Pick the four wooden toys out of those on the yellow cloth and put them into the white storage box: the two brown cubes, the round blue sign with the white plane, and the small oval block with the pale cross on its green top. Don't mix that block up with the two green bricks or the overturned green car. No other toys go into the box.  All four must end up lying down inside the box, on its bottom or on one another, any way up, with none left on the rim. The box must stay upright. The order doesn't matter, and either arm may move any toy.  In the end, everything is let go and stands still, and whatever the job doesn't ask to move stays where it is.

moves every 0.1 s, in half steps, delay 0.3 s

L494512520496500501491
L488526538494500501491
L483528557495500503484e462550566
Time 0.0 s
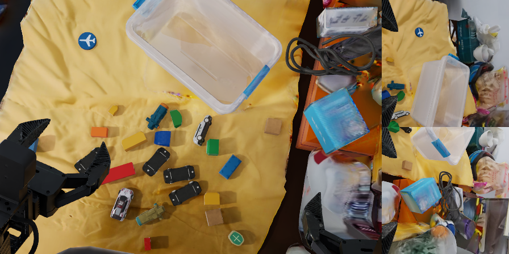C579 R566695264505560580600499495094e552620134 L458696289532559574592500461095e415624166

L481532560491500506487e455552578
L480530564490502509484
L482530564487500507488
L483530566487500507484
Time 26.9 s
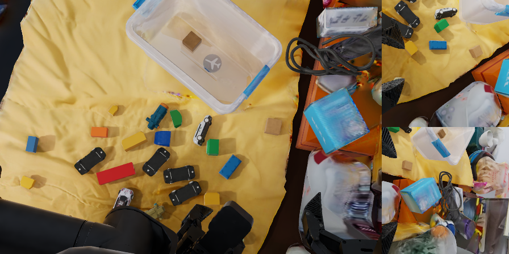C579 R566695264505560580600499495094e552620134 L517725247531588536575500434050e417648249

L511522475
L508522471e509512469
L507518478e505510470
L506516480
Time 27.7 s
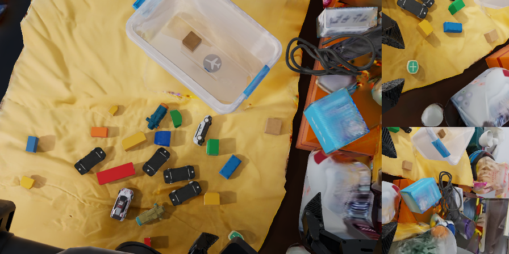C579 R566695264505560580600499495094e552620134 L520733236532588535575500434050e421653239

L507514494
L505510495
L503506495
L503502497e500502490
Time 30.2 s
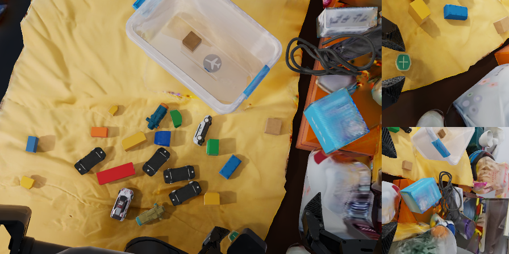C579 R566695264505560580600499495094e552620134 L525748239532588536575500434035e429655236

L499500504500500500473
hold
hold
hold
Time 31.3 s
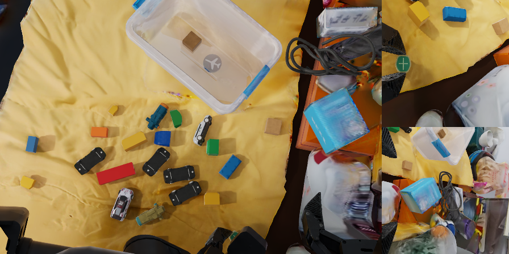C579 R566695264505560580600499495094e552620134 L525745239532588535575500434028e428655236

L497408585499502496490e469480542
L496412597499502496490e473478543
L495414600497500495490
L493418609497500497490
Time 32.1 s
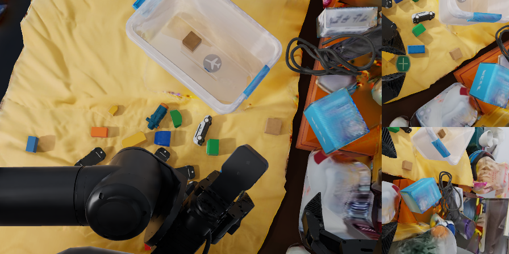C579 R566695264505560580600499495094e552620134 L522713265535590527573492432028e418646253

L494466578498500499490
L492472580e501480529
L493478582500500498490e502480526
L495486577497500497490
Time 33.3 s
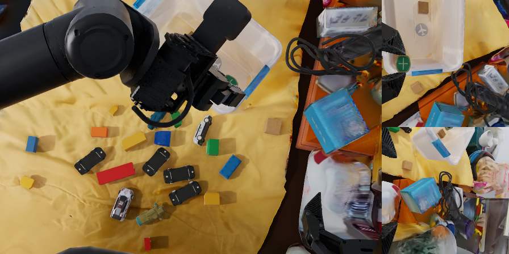C579 R566695264505560580600499495094e552620134 L519705309540590519570484431028e420633274

L506558542498500500490
L508562533
L508562533498500500490e546510502
L508564527e549512497
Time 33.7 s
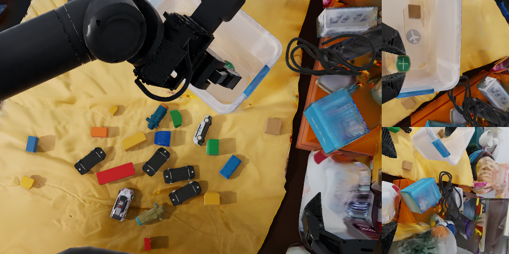C579 R566695264505560580600499495094e552620134 L519716318540590517570482430028e425632276

L510560518
L506542507
L505534505
L509532510
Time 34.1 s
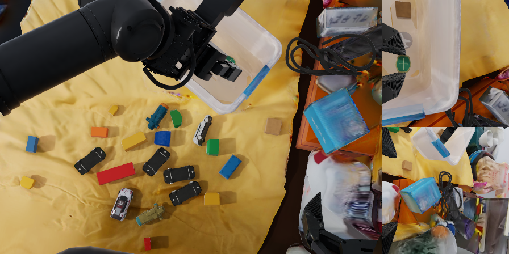C579 R566695264505560580600499495094e552620134 L521729325541590516569481430028e433633277

L508532508
L506524509
L506518507
L505514505
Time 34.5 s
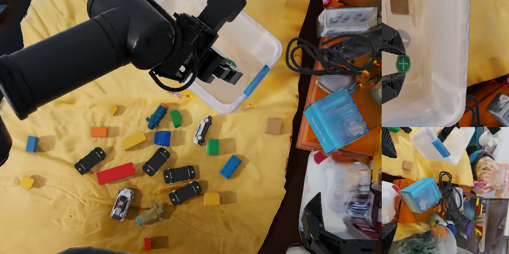C579 R566695264505560580600499495094e552620134 L522737325541590516569481430028e439634276

L505512505
L503512505
L505512505
L505510505
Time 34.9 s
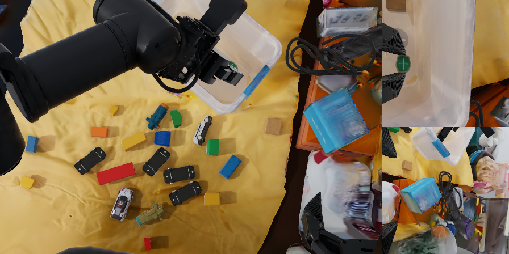C579 R566695264505560580600499495094e552620134 L523741326541590516569481431028e443635276

L505504505502500500514
L503502505502500500514
L501500504500500500512
L500500502500500500505
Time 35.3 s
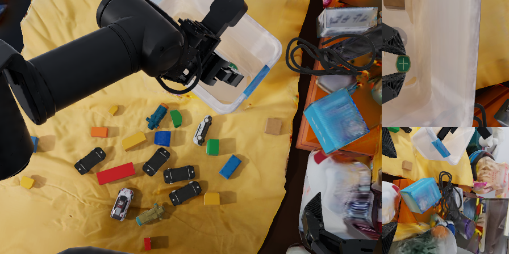C579 R566695264505560580600499495094e552620134 L523743326541590516569481431029e445635275

hold
hold
hold
hold
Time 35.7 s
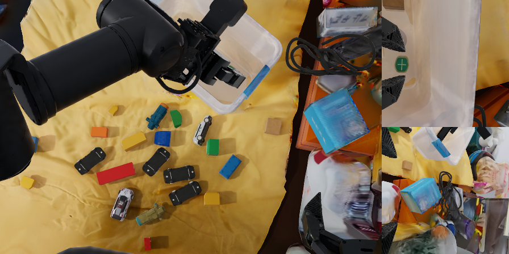C579 R566695264505560580600499495094e552620134 L523744327541590516569481431041e445635275

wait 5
L500476500
L500454498
L502426501
L504410499
L509394496501496498500
L510386491501492498500
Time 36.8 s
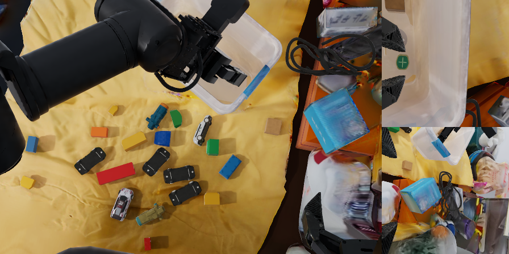C579 R566695264505560580600499495094e552620134 L523738326540590516570481431041e441634276

L517388477499486496500
L519394467499482496500
L532418443499480496500e504544454
L540440427499478496500e517554443
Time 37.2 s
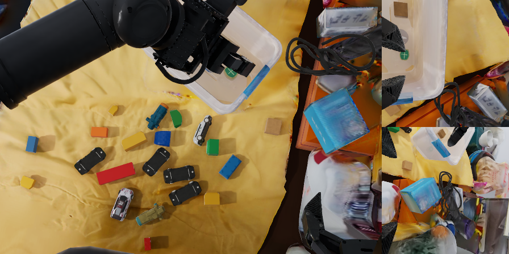C579 R566695264505560580600499495094e552620134 L525716325539590518573482435041e434633277

L548476415495480495500
L538500427497482497500
L533516433497484497507
L533522431497486497507
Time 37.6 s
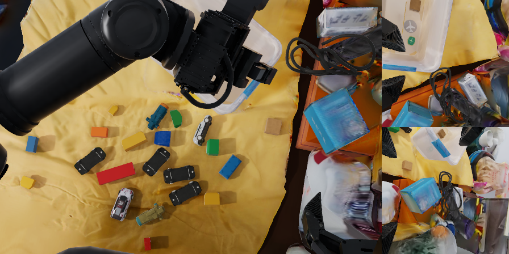C579 R566695264505560580600499495094e552620134 L531700314536590525583481447041e435640269

L530532433498486499508e509524459
L530536435498486499505e510520463
L522546444498486500507
L518554446498486499505
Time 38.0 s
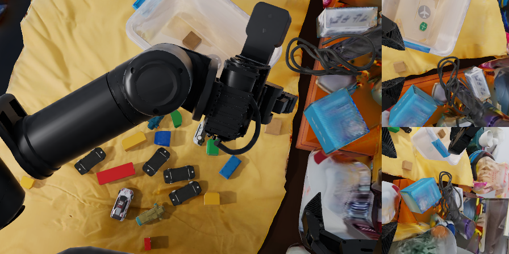C579 R566695264505560580600499495094e552620134 L537703302534589529589479459046e438647259

L509566459498486499500
L503572469496488501500
L497572480496488501500e505506486
L497566488498490500500e503502493
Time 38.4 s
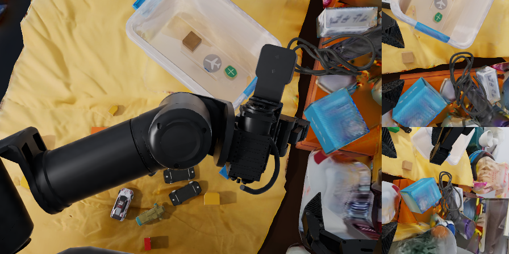C579 R566695264505560580600499495094e552620134 L542712293532589533593478469053e441651251

L493544496
L498532500500496500500
L502532501
L498536499498496500500
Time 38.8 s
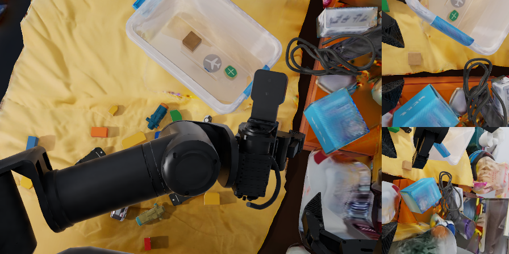C579 R566695264505560580600499495094e552620134 L542725290529589534595478476054e442653247

L498530500
L500524498e503496514
L498514499e500494516
L496510507
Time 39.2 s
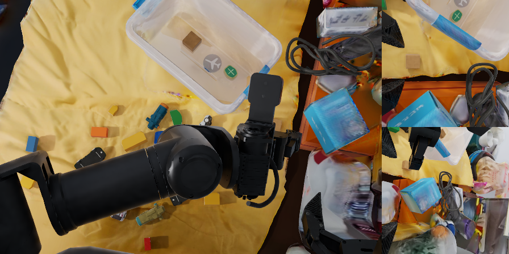C579 R566695264505560580600499495094e552620134 L542731292529589535595478479054e444653247

L498512509500498500500
L499514506
L501512506
L501512506e504494516
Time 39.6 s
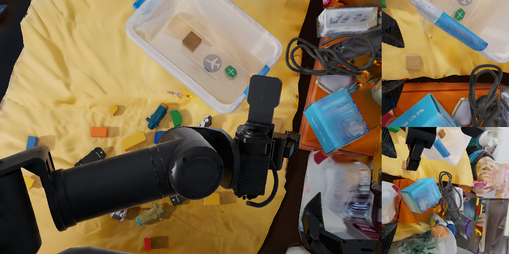C579 R566695264505560580600499495094e552620134 L542734292529589535595477480054e444652249

L501506504e502494516
L497502503
L496502501
hold
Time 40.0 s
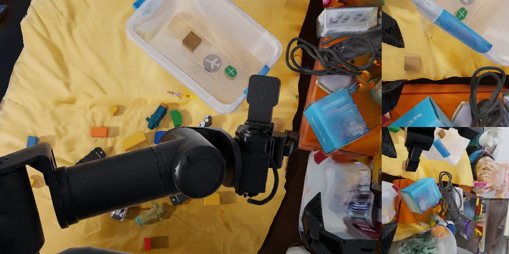C579 R566695264505560580600499495094e552620134 L543736292529589535595477481054e445652250

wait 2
L501512506
L505524511
L508526515
L509522512
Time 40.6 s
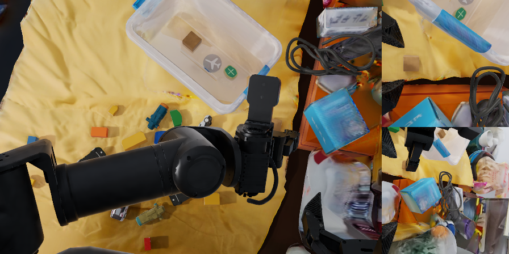C579 R566695264505560580600499495094e552620134 L543737293528589535595477480054e446651250

L506518509
L504514507
L503512505e511492514
L506512507e512492516
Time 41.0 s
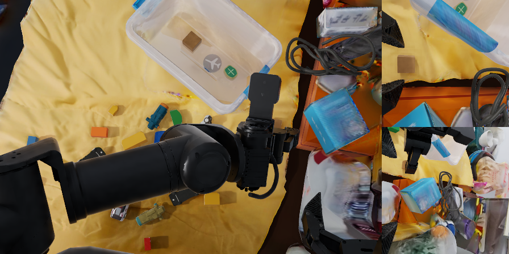C579 R566695264505560580600499495094e552620134 L544742295528589535595477480054e449651251

L504512509
L503510505
L504506501500500502460
L504502501502500501460
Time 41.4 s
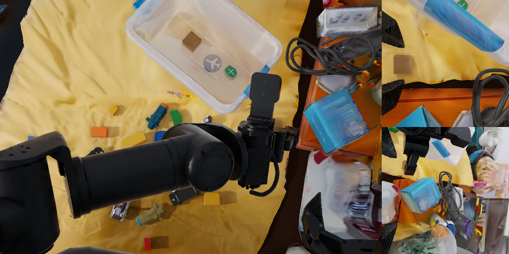C579 R566695264505560580600499495094e552620134 L545745296528589535595477480054e451650253

L502500501502502500460
L500502500500502500470e498496509
L498502500500500500470
L497500503500500500470
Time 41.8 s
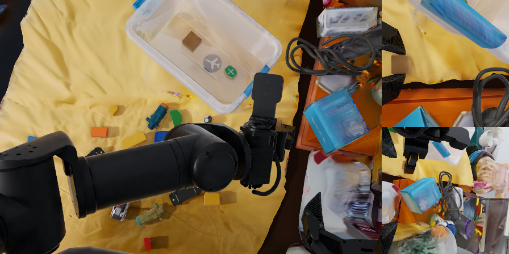C579 R566695264505560580600499495094e552620134 L545746296528589535595478480032e453649253

hold
hold
hold
hold
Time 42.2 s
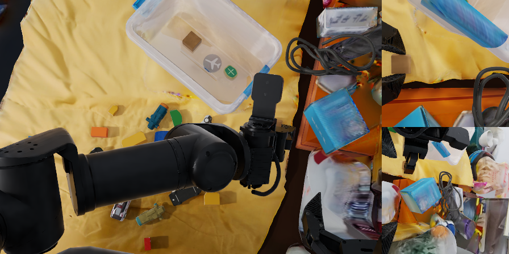C579 R566695264505560580600499495094e552620134 L545746296528589535595478480032e453649254

L503476497
L509452494
L517422492500504498490
L517404494500508500490
L512386506500514500490
L507378511500518498490
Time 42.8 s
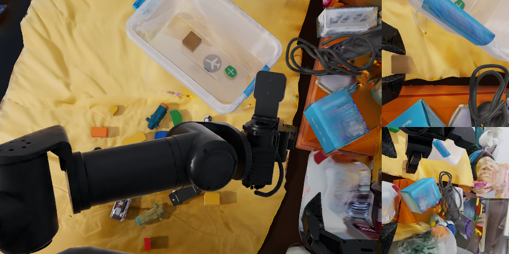C579 R566695264505560580600499495094e552620134 L545740295527590534596479480032e450649255

L489380531500520500490
L477386542500524500490
L456402568500524502490
L441420580500524502490
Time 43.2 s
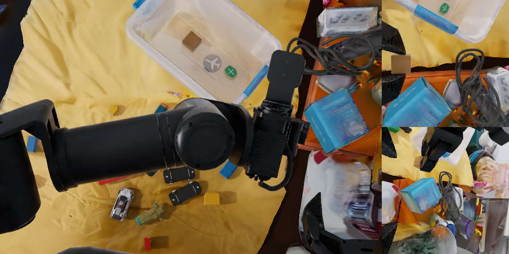C579 R566695264505560580600499495094e552620134 L546718294530591529593479470032e444645262

L443446579502520501490
L450468569502516501490
L452494558499514502490
L451506561499514504490
